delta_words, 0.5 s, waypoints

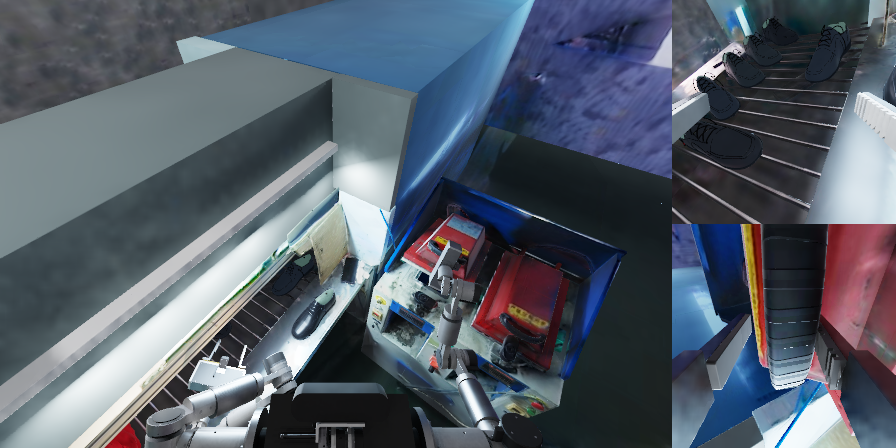R 424 885 663, 34 52 78, -32 85 -42, 37. L -392 1093 384, 1 35 94, 95 29 -12, 92. Camera 1267, 0 73 68, 100 0 0

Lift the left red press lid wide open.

R up 3 away 2 tipaway 16 ccw 1 tipright 12 close 5
